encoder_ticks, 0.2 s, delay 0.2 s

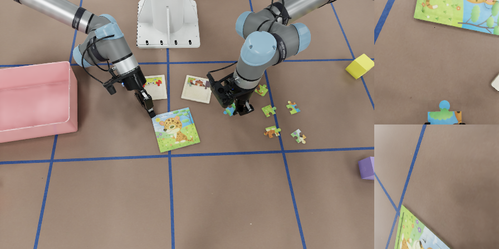R joints 16 -63 82 -34 68 133, 444 -69 18, 60 38 -71, -60 -37 -71, 0. L joints -36 -118 -96 -96 -114 1, 450 220 60, 0 0 -100, -91 -42 0, 39. Camera 849 2 815, -41 6 -91, 6 100 4
2230,1331,2983,1656,2823,3566,0,1641,701,961,950,755,2062,39

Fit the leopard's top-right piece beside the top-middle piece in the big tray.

2230,1331,2983,1656,2823,3566,0,1651,671,989,948,760,1936,0
